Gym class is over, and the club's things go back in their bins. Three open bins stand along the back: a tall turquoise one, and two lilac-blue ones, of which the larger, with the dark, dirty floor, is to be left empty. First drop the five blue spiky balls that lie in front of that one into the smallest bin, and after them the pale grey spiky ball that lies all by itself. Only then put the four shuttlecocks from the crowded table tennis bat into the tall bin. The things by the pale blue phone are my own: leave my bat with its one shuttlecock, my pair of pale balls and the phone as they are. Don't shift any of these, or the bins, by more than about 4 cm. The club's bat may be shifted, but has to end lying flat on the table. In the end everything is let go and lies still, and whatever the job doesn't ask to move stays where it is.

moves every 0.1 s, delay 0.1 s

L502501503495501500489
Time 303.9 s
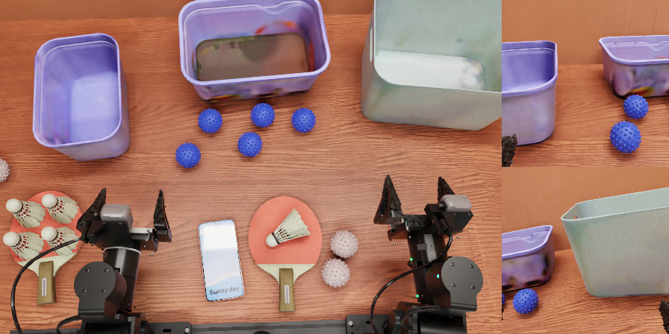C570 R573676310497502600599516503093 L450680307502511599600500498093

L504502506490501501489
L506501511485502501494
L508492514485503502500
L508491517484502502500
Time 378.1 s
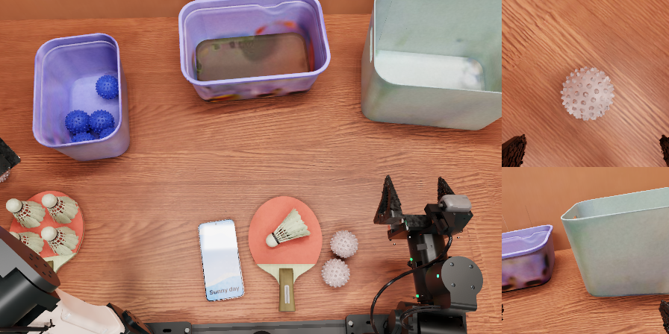C570 R573676310497502600599516502093 L371702323466588534571500570082

L490531507
L492524507
L495512505
L495508505
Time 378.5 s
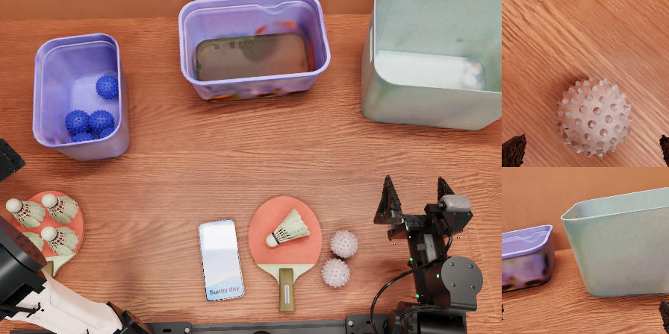C570 R573676310497502600599516502093 L368713325467589532571501570082

L493505507
L493507507
L493506506
L492502508
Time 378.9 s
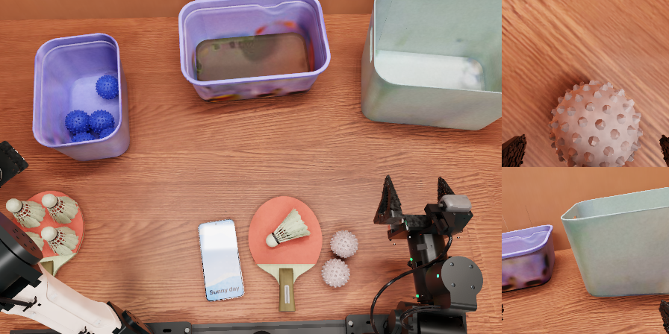C570 R573676310497502600599516502093 L367717326468589532571501570082

L492500509
L491500509503499501500
L491498510503499501500
L492495509503499502494
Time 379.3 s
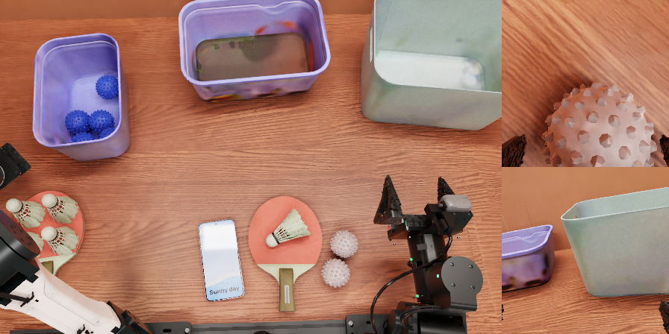C570 R573676310497502600599516502093 L367720326468590531571501570082

L492492509503499502494
L493491508503499502489
L493491508503499501489
L493491508503499501489
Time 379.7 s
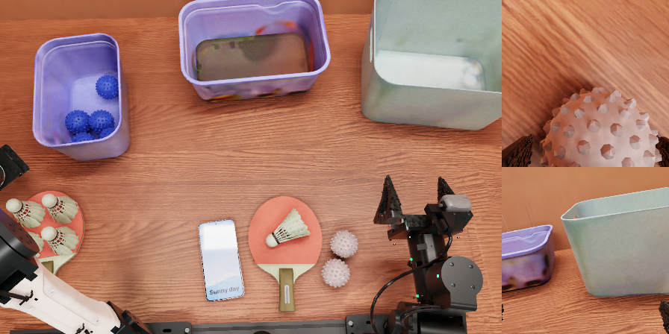C570 R573676310497502600599516502093 L366721326468590531571501570072

L493491508503499502489
L496493505502499501489
L498497503501499500489
L499497502501500500489
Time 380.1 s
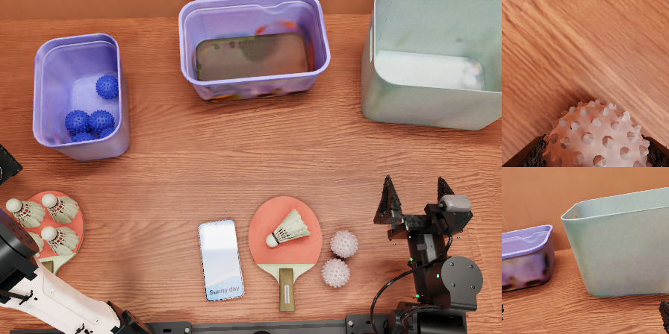C570 R573676310497502600599516502093 L365719328467589533571501570053

L500499501501500500489
L501500500500500499489
L501500500500500499489
L500500500500500500494
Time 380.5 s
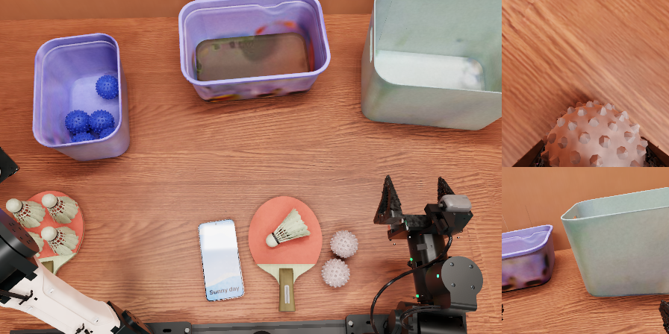C570 R573676310497502600599516502093 L364719328467588533571500571047

L500500500500500500494
L501501499500500500494
L501501499500500500504
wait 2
L505486504500500498500
L509472509501500497500
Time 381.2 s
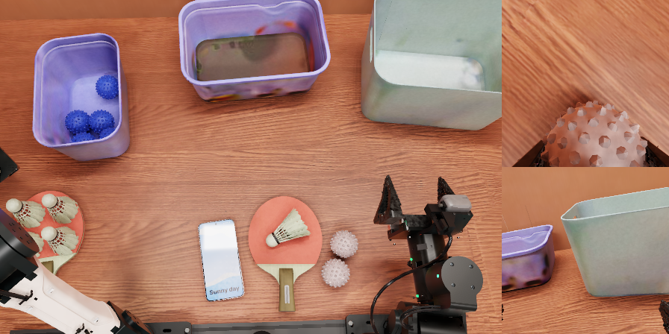C570 R573676310497502600599516502093 L364719328467589532571500571047

L512451520503501498500
L514432529506501499500
L520421537508502500500
L514436532509502502500
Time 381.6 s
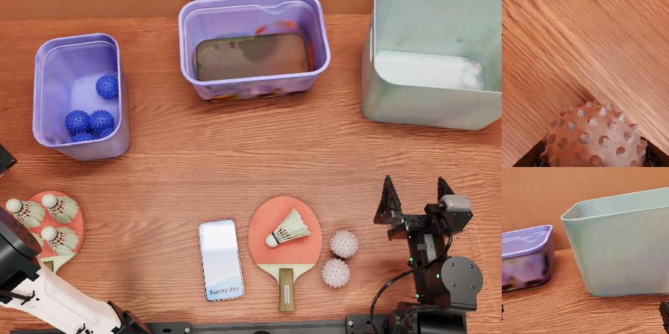C570 R573676310497502600599516502093 L368710329474592528570498572047

L517440530509501501500
L525444527506502499500
L533437534506503499500
L537437539507503501500
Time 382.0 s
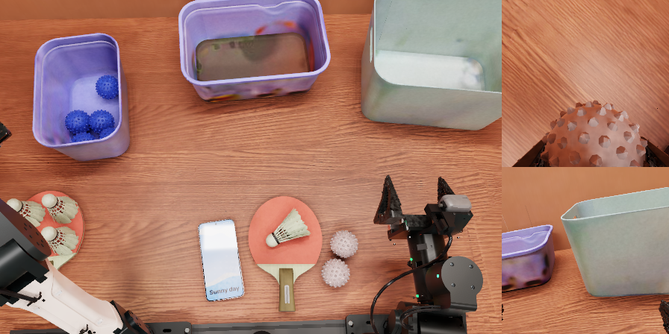C570 R573676310497502600599516502093 L374694337476592531570495571047

L538444537506503502500
L537459530503502501500
L535470526502502501500
L533483525500502502500
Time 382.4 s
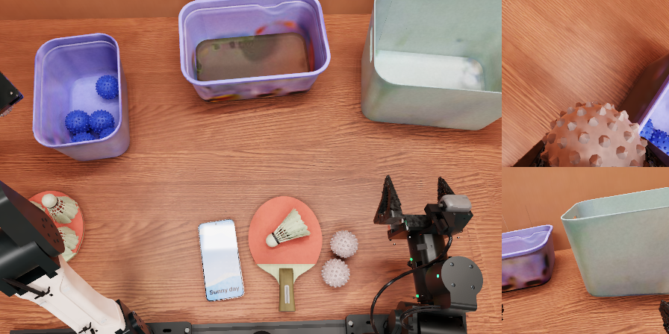C570 R573676310497502600599516502093 L386678348478590536574491567047

L534493524498502501500
L535500524497502501500
L534502524497503501500
L532506524497503501500
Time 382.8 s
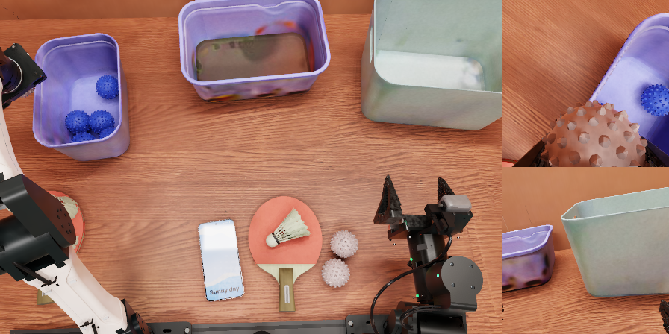C570 R573676310497502600599516502093 L396675355479591536576492565047

L532511524497503501500
L529518524497504500500
L527522523497504499500
L521524520497505499500
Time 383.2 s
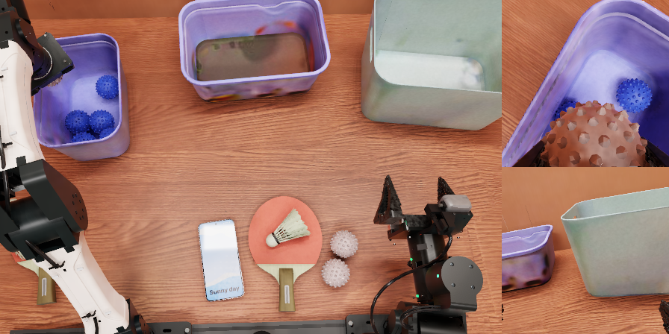C570 R573676310497502600599516502093 L406680364481592534579494561047

L516523517498505499500
L513518516500505499500
L511509513501504499500
L511508511501505499500
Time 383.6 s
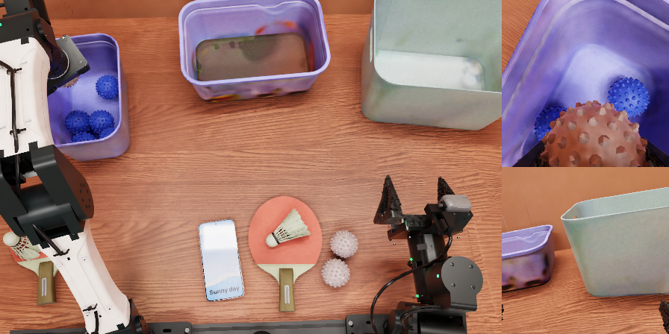C570 R573676310497502600599516502093 L409687367483594531580494560047

L511508512501505499500
L511509512501506499500
L512510511500506498500
L511508511501506499500
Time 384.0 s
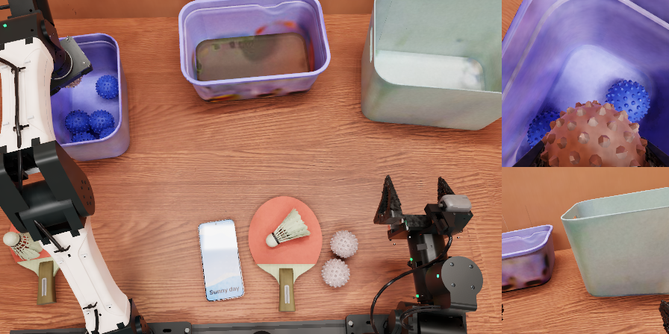C570 R573676310497502600599516502093 L410691369485594531580494559047

L511507511501506499500
L511506510501506499500
L512507510501506499500
L511504509501506499500
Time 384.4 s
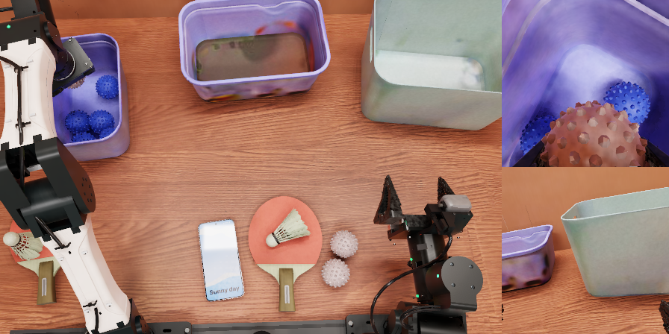C570 R573676310497502600599516502093 L410693370486594530581493558047

L511501508501506500500
L510500507501505500536
L510499506501505500536
L510500506501505500519
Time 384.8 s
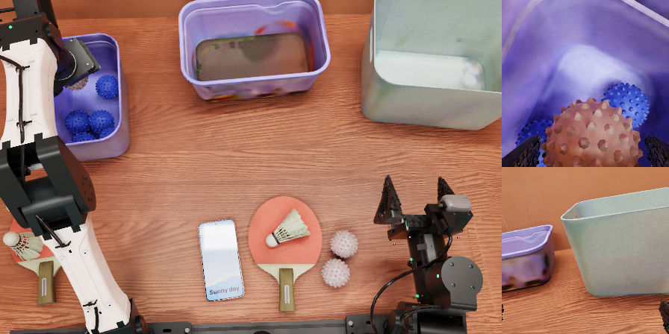C570 R573676310497502600599516502093 L410694371487594531581493558072

L510500506501505500500
L508500505501504500500
L505500503
L501500502
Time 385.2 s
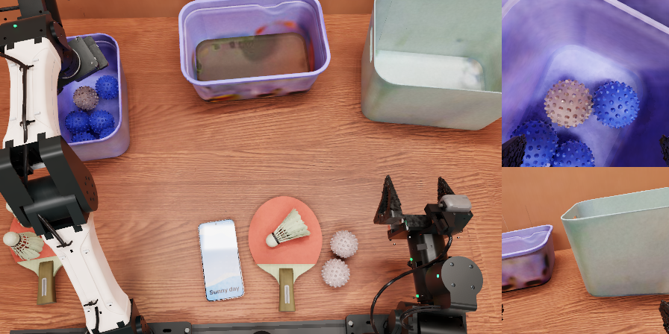C570 R573676310497502600599516502093 L412694372488594532583492555081

hold
hold
hold
hold
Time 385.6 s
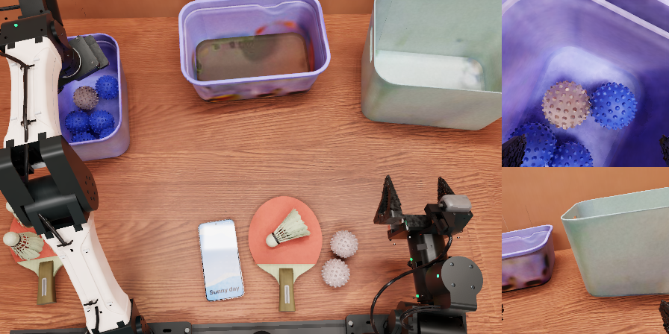C570 R573676310497502600599516502093 L413694373488594532584492554081

L500487493500499500500
L500472487500498501500
L500462474499497501500
L498451466501497502500
L496450460503497502500
L495458455502497502500
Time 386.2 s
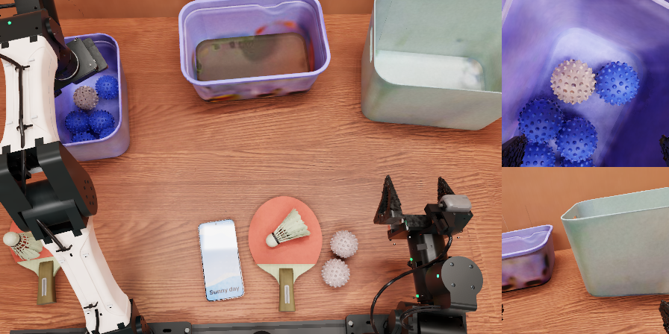C570 R573676310497502600599516502093 L414690368489595528584493554081

L493473452499497501500
L490484451497497500500
L489489450496498500494
L490490450497498500494
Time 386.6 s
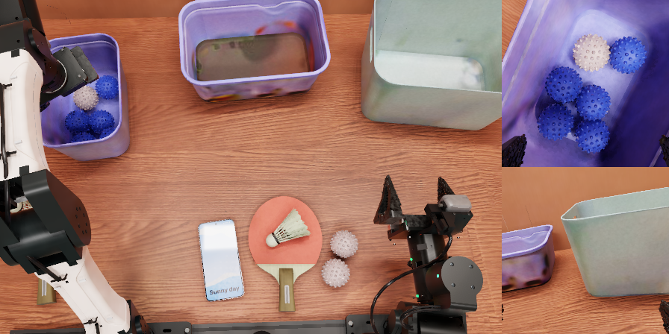C570 R573676310497502600599516502093 L414680354488595528583494555080

L491491449497499500489
L492492450498499500489
L492496451498499500489
L492499452498500500489
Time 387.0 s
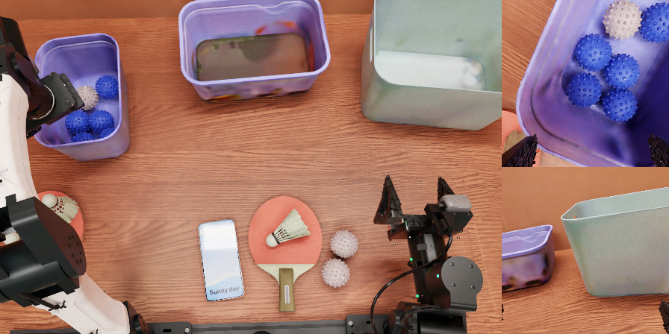C570 R573676310497502600599516502093 L412680340489596524583496556066

L492502454499500500493
L492504454499500500500
L493507455499499500500
L493509455498499500500
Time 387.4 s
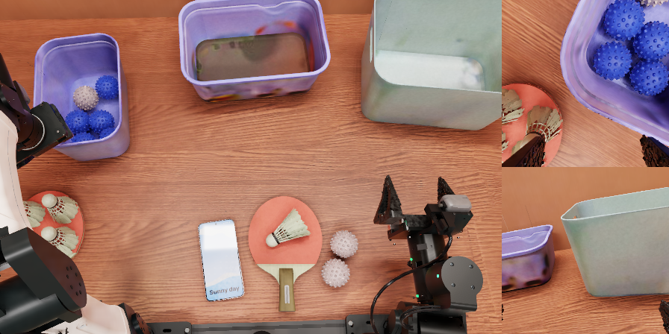C570 R573676310497502600599516502093 L409682326489597521582497557057

L496505468
L496506471
L496507472499500501500
L496508469
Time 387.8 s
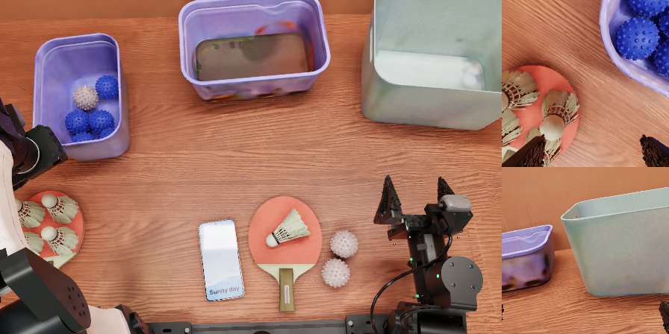C570 R573676310497502600599516502093 L408685317489598519582498557057

L497503478
L498503480
L498503481500499501500
L498504480
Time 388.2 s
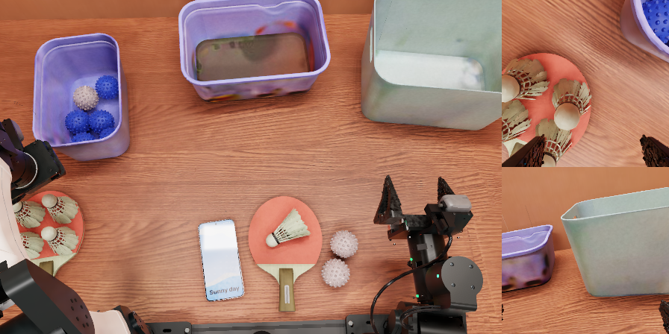C570 R573676310497502600599516502093 L407687313489598518583499556057

L498503482
L498502483500498501500
L498502483
L498503484
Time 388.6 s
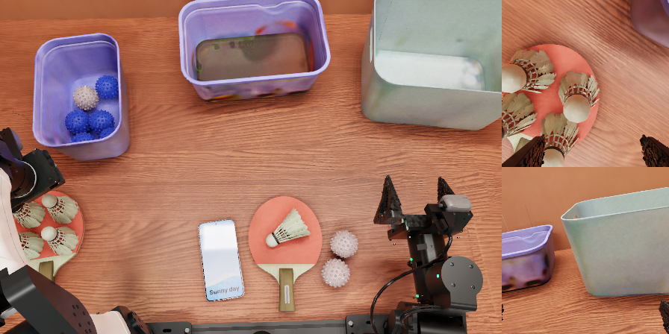C570 R573676310497502600599516502093 L406689309489598517582499557057

L498503484499498501500
L500501487
L500500489
L500499489
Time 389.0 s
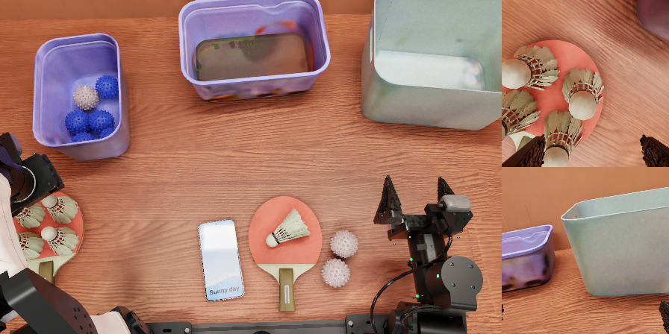C570 R573676310497502600599516502093 L406689307489598517582500557057

L500499489
L500500489
L500500489
L499499492
L499499495
L499501497
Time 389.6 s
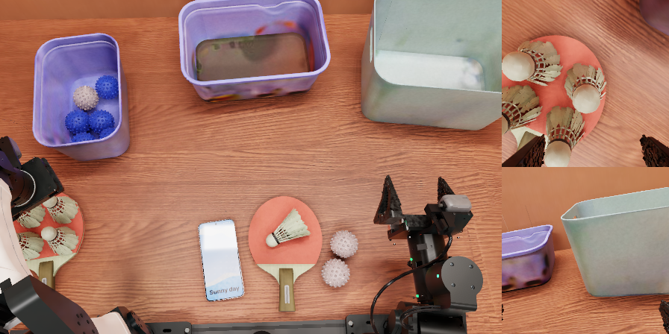C570 R573676310497502600599516502093 L406689305488598517582500558057

L500501497
L500501498
hold
hold
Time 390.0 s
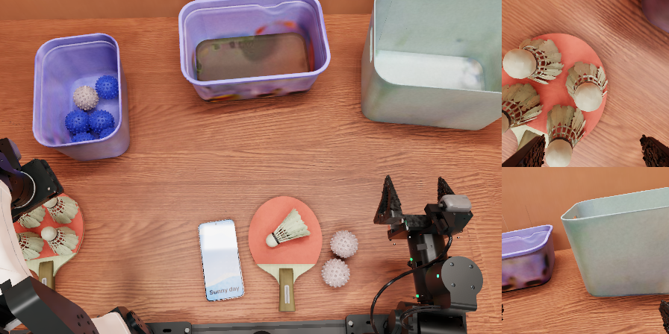C570 R573676310497502600599516502093 L406689305488598517581500558057

hold
L498511500
L496523501
L496520501
L497521502
L497523504
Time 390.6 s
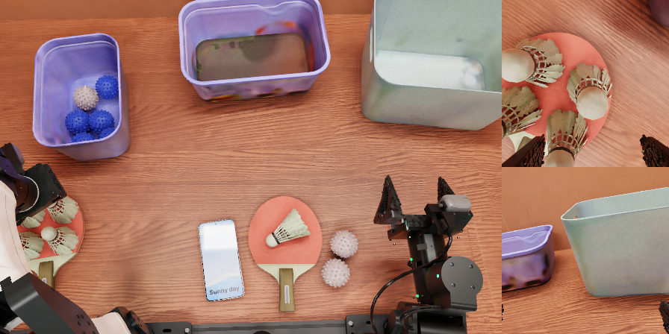C570 R573676310497502600599516502093 L405694305487598517581500558057

L497526504
L499520501
L498517502
L497515503
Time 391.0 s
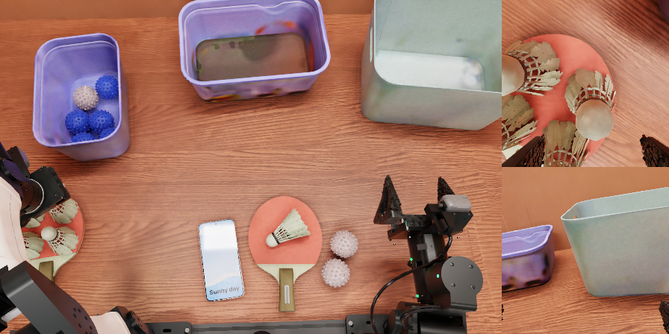C570 R573676310497502600599516502093 L405699305487598517581500558057

L498516503
L499516502
L498515503
L498515503
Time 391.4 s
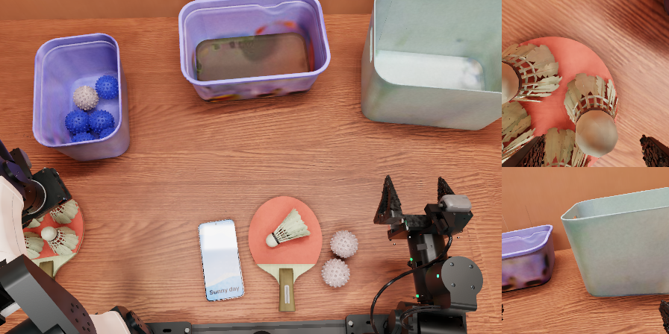C570 R573676310497502600599516502093 L404702306487598517581500558057

L498515503
L499512502499499499495
L500509501499499499495
L500507501499499499492
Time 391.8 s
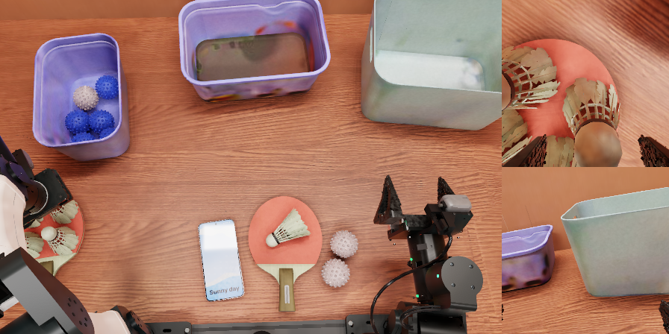C570 R573676310497502600599516502093 L404705306487598517581500558054

L499506502499499499492
L499506502499500499492
L499506502499500499492
L499505502500500499492
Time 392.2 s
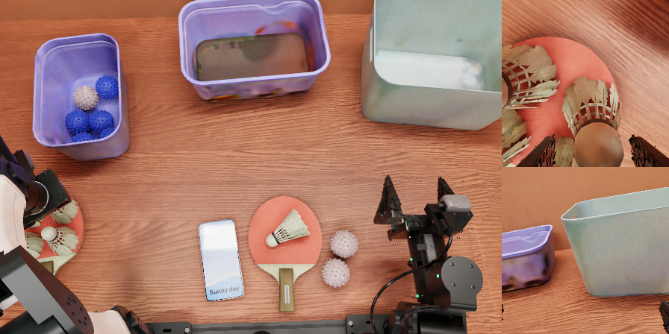C570 R573676310497502600599516502093 L404705306488598517581500558042

L499502502500499500492
L500501501500500500492
L500500500500500500492
L500500501500500500492
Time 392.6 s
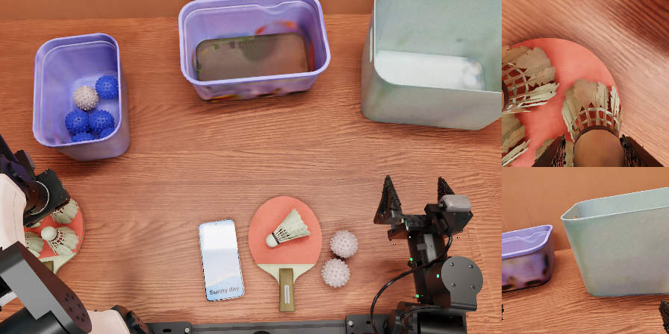C570 R573676310497502600599516502093 L404706306488598516581500558032

L500500501500499500492
L499500500500499500492
L499500500500499500495
L500500500500500500495
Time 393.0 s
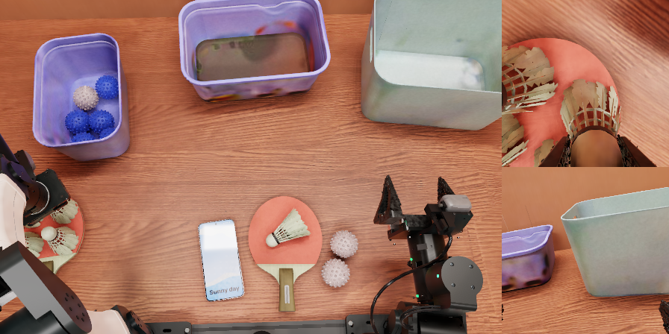C570 R573676310497502600599516502093 L404706307488598516581500558026

L500500500500500500506
hold
hold
hold
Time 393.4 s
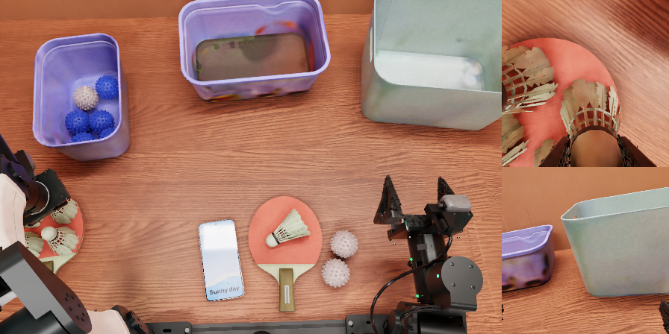C570 R573676310497502600599516502093 L404706307488598516581500558026

L500492504500501500500
L500485508500503501500
L501474515500505501500
L502465520501508502500
L509457526500512502500
L516453528498515502500
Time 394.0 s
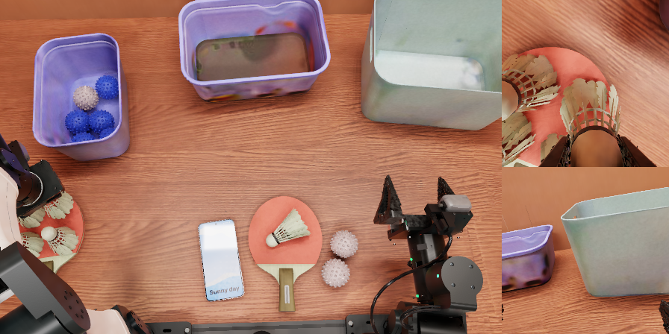C570 R573676310497502600599516502093 L403699309489598515583501556026

L526457529496518501500
L533462528495518500500
L538474523494517499500
L540481520494516499500
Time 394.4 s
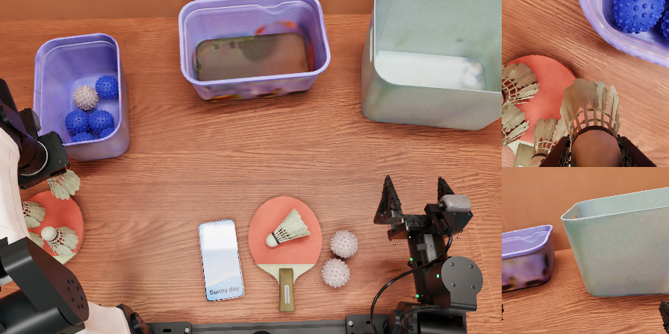C570 R573676310497502600599516502093 L412687317492599509591504542026

L541488515494514499500
L542491514494513499500
L542494513494511498500
L542495513494511498500
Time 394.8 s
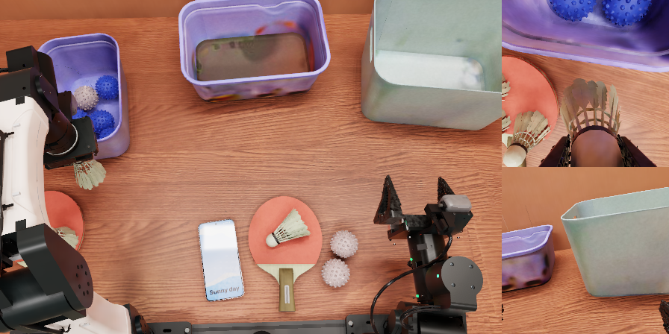C570 R573676310497502600599516502093 L425684321495600501596505527026

L543497513495510498500
L544498513495510497500
L544499513497510497500
L544500513498510497500
